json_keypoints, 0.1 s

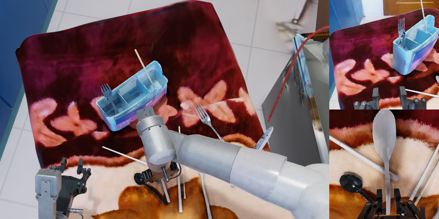R 381 34 34, -10 -2 -99, 15 -99 0, 18. L 418 232 174, 87 -24 -43, -26 -96 0, 31. Camera 177 63 1097, 34 -6 -94, -18 -98 0
{"right": {"points": [393.0, 35.6, 153.6, 378.1, 52.3, 34.2, 383.6, 15.2, 34.2]}, "left": {"points": [313.2, 261.2, 224.9, 411.1, 207.7, 173.9, 424.6, 256.8, 173.8]}}

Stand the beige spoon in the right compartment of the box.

{"right": {"points": [391.4, 36.0, 141.3, 375.8, 52.9, 21.9, 381.5, 15.1, 22.0]}, "left": {"points": [313.3, 261.3, 225.0, 411.0, 207.6, 173.9, 424.7, 257.4, 173.8]}}
